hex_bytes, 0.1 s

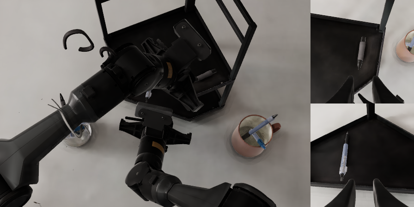R 11 901 346, 14 51 85, 98 6 -20, 23. L 62 721 357, 44 82 36, 57 5 -82, 23. Camera 980, 0 92 38, 100 0 0

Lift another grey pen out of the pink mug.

8258477D88177E4822C627F87F97BE82B8177EAC42
